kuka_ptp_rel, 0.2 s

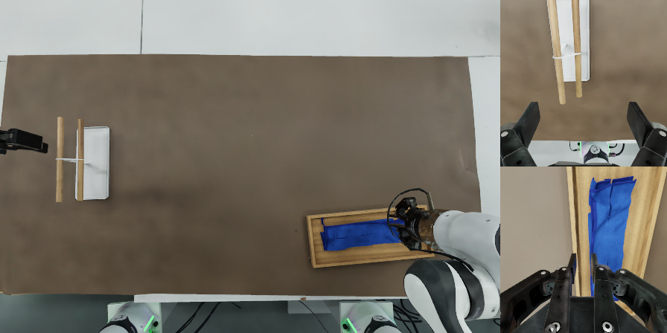R joints 4 -28 -5 -154 -3 127 89, 376 -408 118, 1 1 -100, -100 -6 -1, 22. L joints -4 1 7 -94 -1 92 7, 549 489 306, -7 -2 -100, 2 -100 2, 89. Camera 457 -3 878, 10 0 -100, 0 -100 0

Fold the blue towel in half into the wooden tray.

R: PTP_REL {A1 -1.24, A2 1.09, A3 -1.54, A4 2.77, A5 -0.33, A6 -1.84, A7 -2.92}
R: GRIP(22.4)
